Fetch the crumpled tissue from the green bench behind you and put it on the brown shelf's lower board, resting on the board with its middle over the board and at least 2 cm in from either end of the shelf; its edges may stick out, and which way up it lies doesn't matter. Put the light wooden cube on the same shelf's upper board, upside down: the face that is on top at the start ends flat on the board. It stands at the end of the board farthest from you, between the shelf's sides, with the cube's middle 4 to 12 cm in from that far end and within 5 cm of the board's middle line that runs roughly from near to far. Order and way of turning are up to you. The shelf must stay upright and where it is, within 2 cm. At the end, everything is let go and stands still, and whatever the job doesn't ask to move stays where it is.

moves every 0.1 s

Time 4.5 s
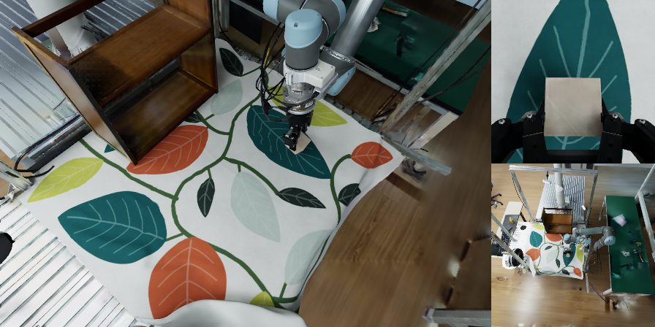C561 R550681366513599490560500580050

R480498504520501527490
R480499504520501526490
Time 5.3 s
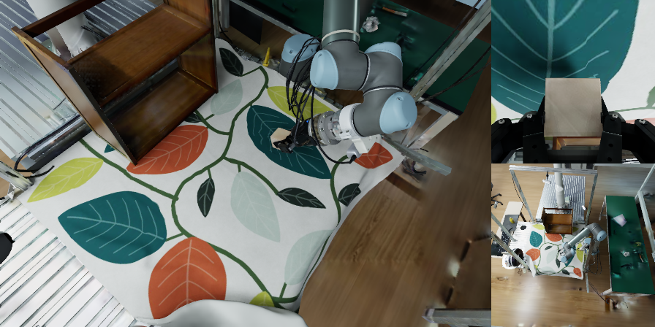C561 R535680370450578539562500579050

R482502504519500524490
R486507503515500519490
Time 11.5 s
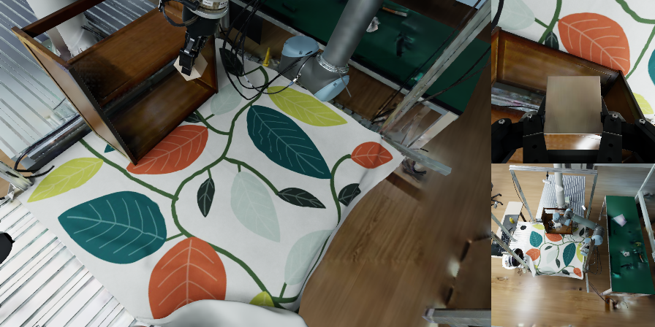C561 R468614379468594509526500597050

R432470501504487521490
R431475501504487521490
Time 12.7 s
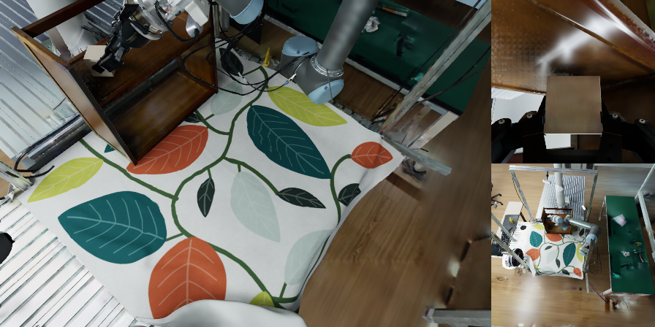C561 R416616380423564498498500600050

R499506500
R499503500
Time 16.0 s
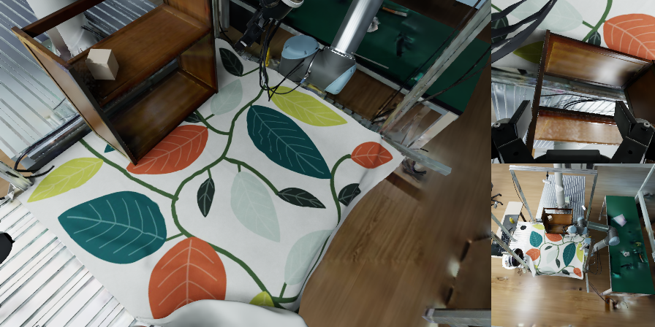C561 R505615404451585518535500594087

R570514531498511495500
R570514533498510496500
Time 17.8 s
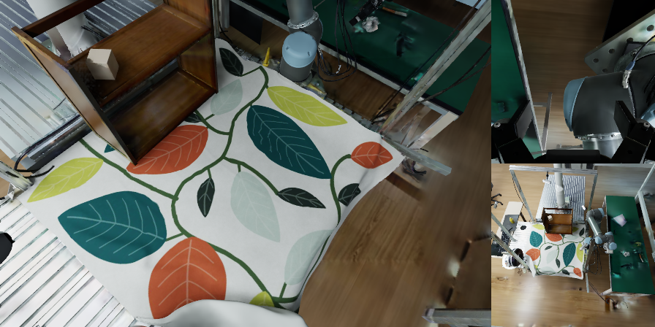C561 R606640475463589525555500583087

R551517556500497500500
R550517557500496500500
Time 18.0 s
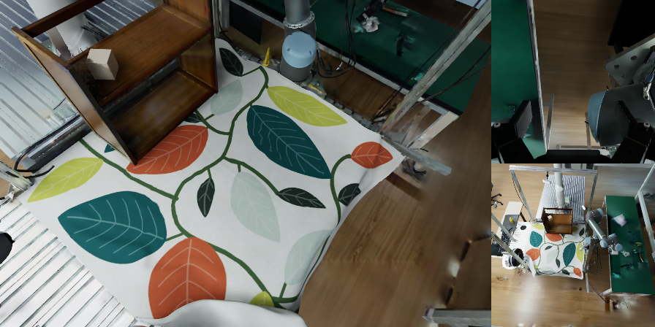C561 R615644485462589524553500585087

R549517557500496500500
R548517558500495500500
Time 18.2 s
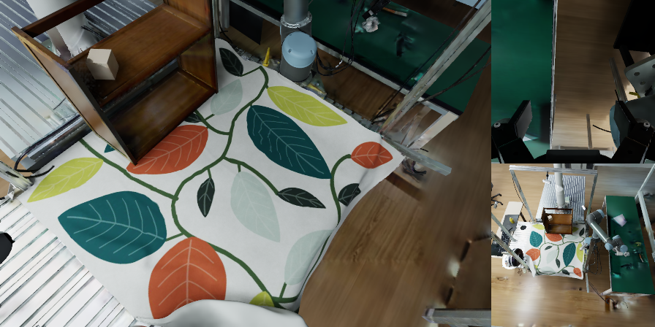C561 R624647495461589523551500586087

R548517558500495500500
R548517559500495499500
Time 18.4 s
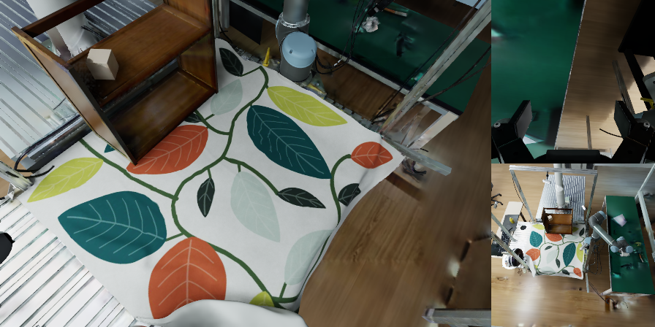C561 R633650505461590521548500588087

R548517559500495499500
R547518559500494499500
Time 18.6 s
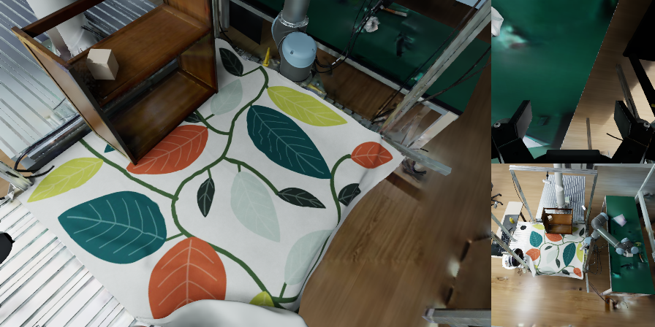C561 R642653516461590520545500589087

R547518559500494500500
R546522558499494500500
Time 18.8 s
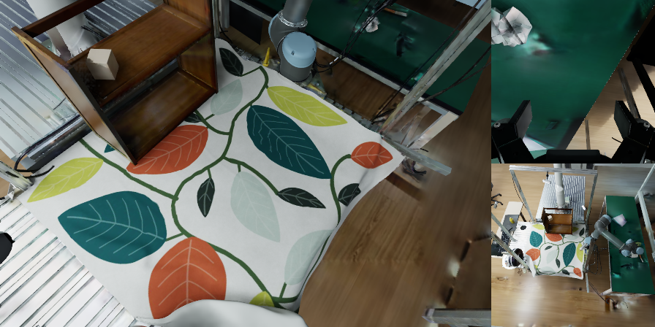C561 R650656527460590518542500591087

R545525558499495499500
R539535552500495499500
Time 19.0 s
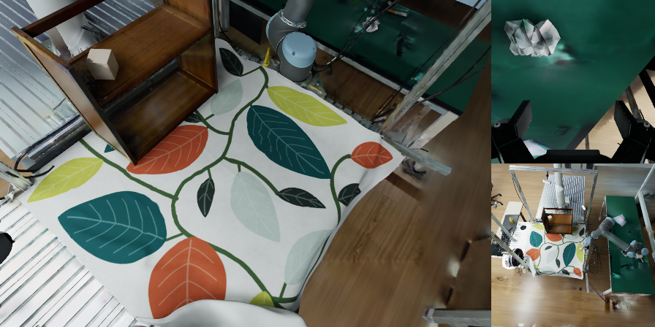C561 R658661537460590516539500592087

R534541548500496499500
R520542531
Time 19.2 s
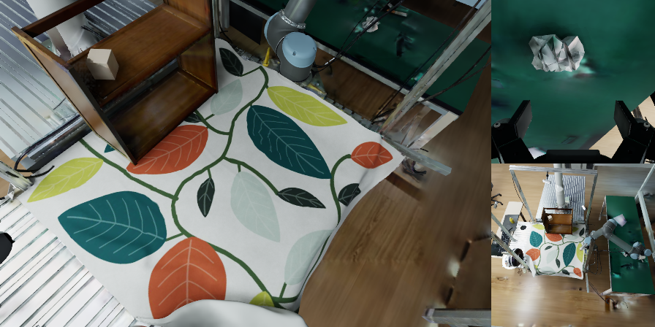C561 R664669545460591516537500593087

R510538519
R501523505
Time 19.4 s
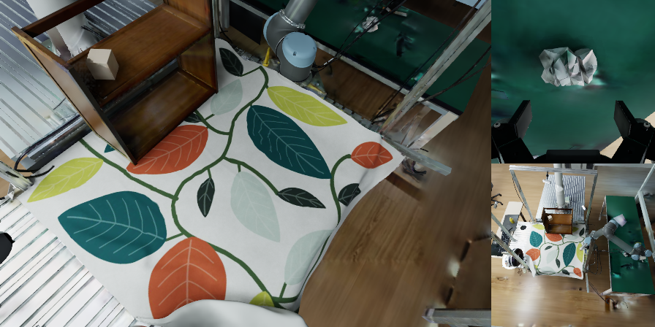C561 R666675547461591515536500593087

R499511502
R499501500
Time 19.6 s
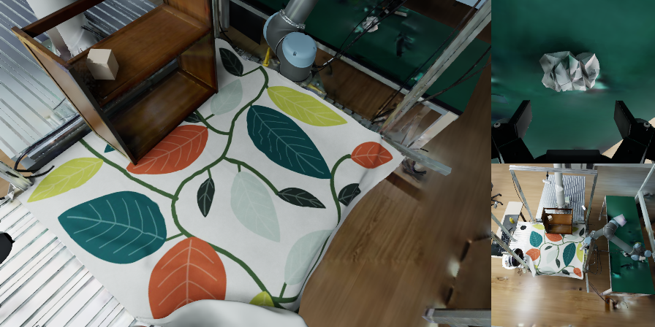C561 R666676548461591515536500593087

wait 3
R497514502
R495528503
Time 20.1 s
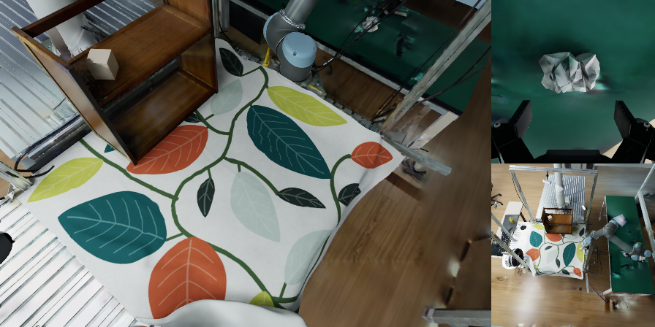C561 R665679548461591515536500593087

R493537504
R493534504
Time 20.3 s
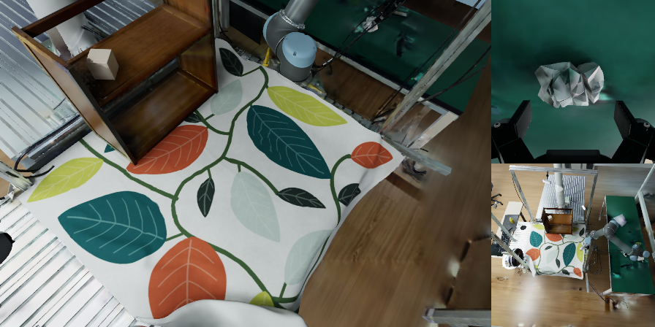C561 R664685549461591515536500593087

R493528503
R493523503
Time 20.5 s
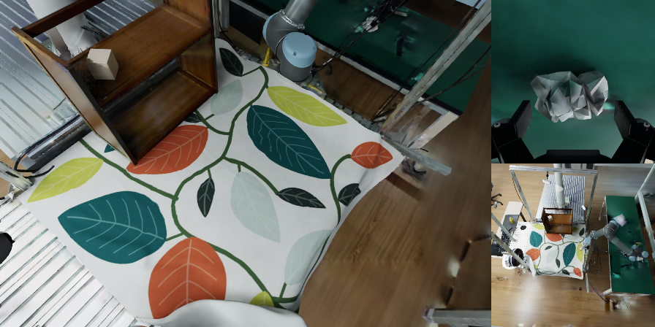C561 R663690549461591515536500593087

R494518502
R495515502
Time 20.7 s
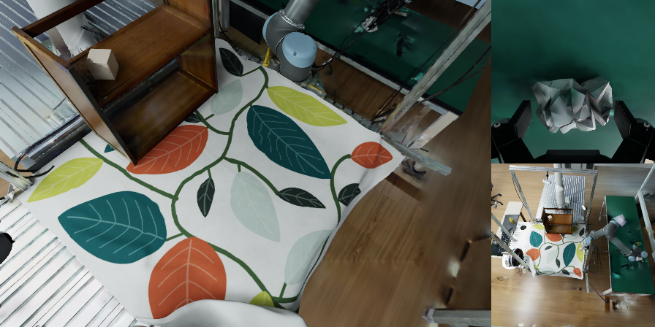C561 R662693550461591515536500593087

R497511501
R498507501
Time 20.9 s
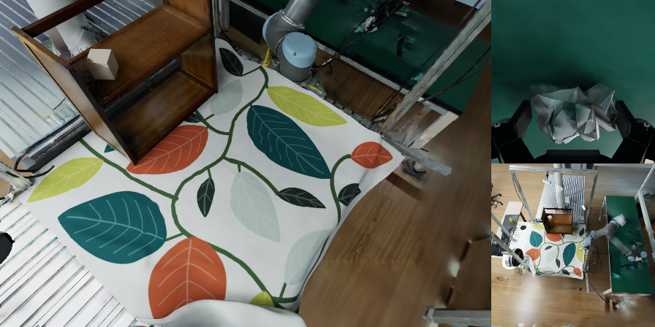C561 R661695550461591515536500593087

R498504500500499500460
R499502500500499500460
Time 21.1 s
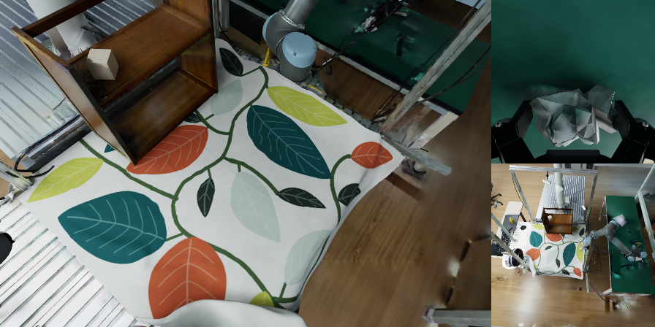C561 R661695550461591515536500593077

R499502500500499500460
R500501500500500500460
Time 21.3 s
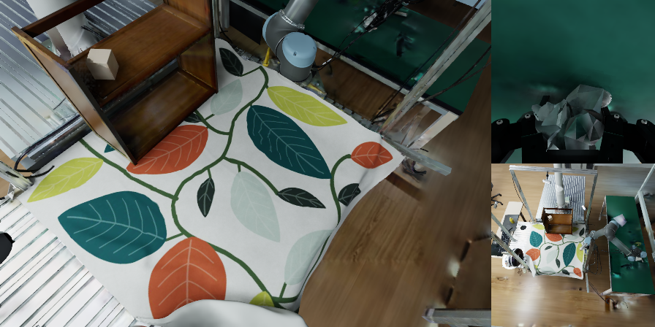C561 R661695550461591515536500593049

R500501500500500500460
R500501499500500500460
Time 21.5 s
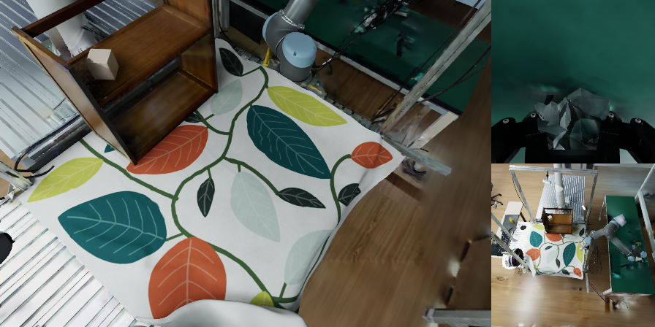C561 R661695550461591515536500593044

R500501499500500500460
R500501499500500500460
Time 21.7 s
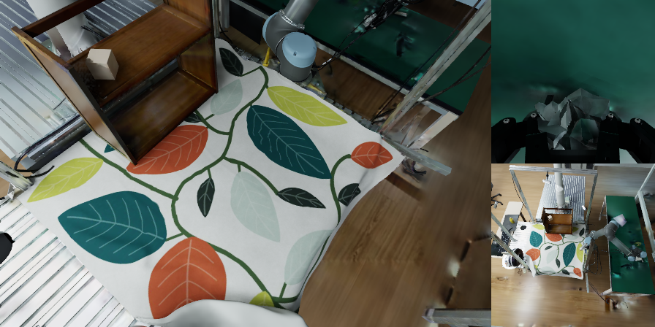C561 R661696550461591515536500593044

R499484497500500500460
R497468495
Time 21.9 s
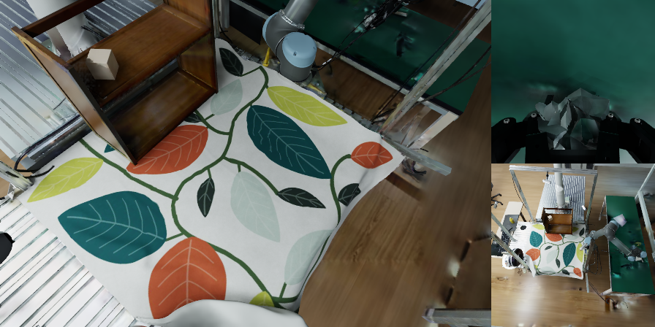C561 R660693549460590515536500593044

R494453487
R492451480
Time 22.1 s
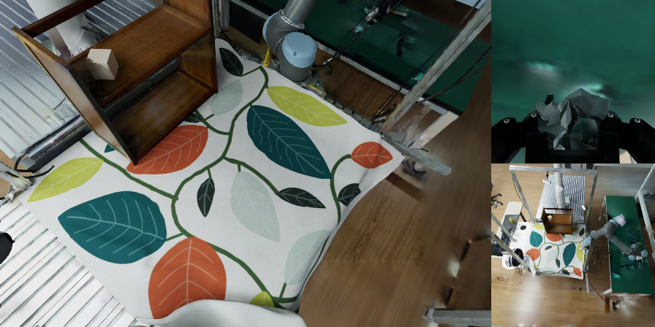C561 R659685547460590515536500593044

R494468484
R498484493
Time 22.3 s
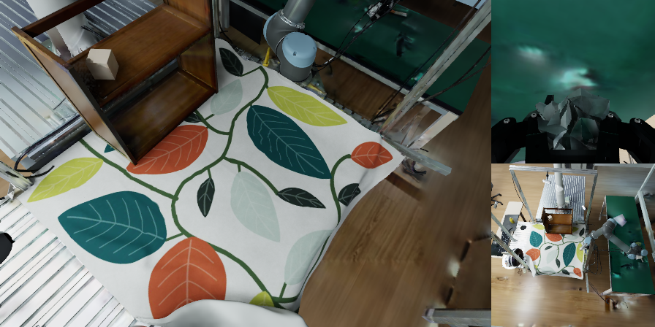C561 R658680544460591515536500593044

R501498500
R501498500
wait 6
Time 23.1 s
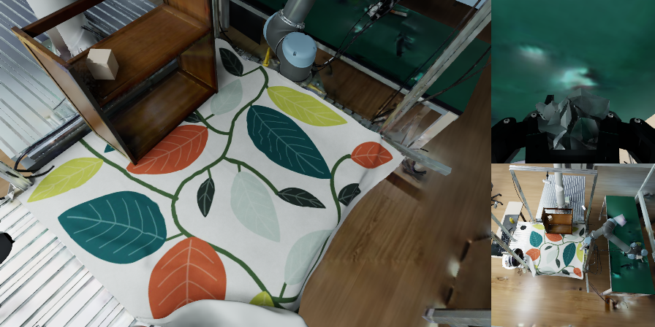C561 R658679544461591515536500593044

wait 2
R494495491
R487489482
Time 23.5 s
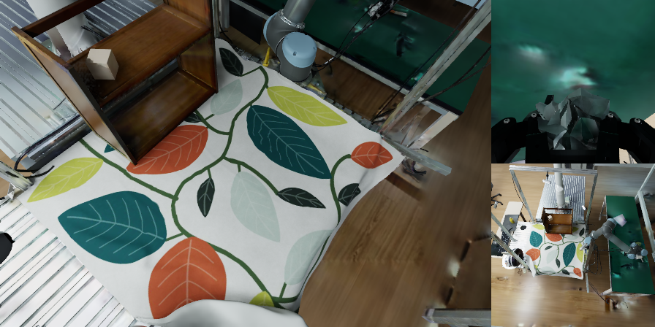C561 R657678543461591515536500593044

R475480466
R468475457
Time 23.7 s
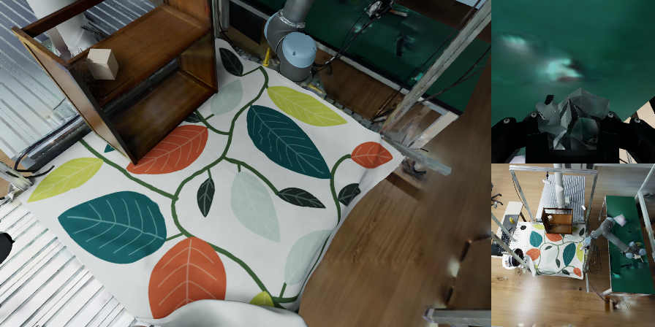C561 R653674537461591515536500593044

R462470448
R460469446500501501490
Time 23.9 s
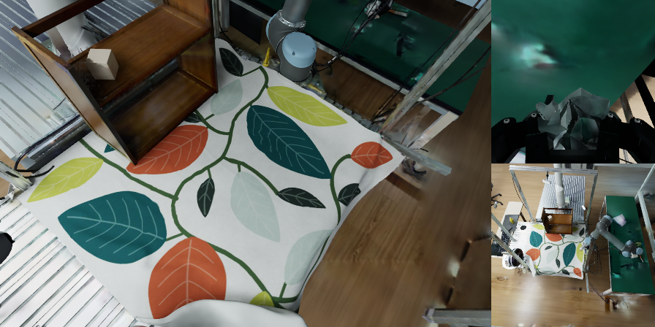C561 R646669527461591515536500593043

R459469445
R458469445
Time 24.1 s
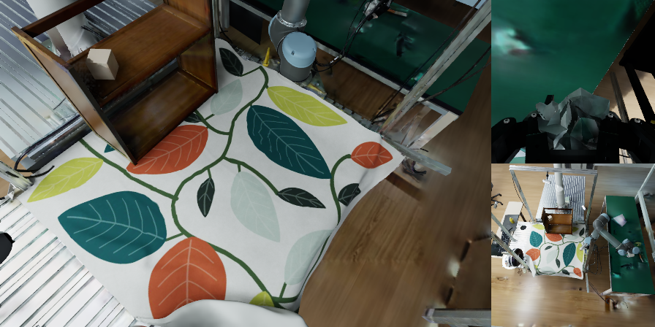C561 R638663517460590516536500593043

R457470445
R456470445500500501490
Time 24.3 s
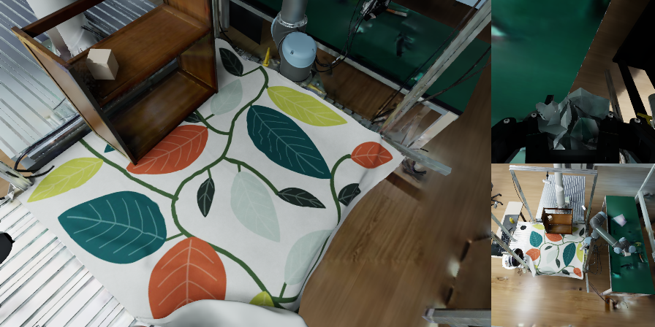C561 R631657507460590516536500593043

R456472446500501502490
R456472446
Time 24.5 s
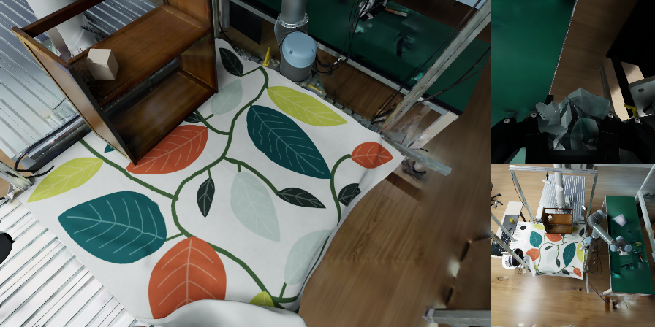C561 R623652498459590516537500593043

R454473446501501502490
R453474446
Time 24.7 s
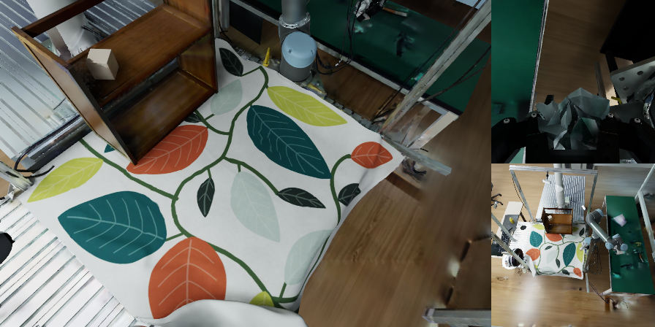C561 R615647488459590517537500593043

R452476447501501502490
R452477447
